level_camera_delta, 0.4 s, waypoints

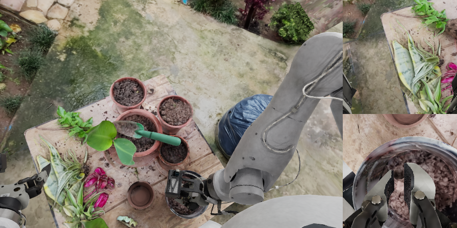R 144 786 110, -54 84 -7, 16 18 97, 11. L -273 661 148, -18 58 80, 97 -1 22, 121. Camera 890, 14 89 44, 99 -15 0

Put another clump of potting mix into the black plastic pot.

R494514499500499501489
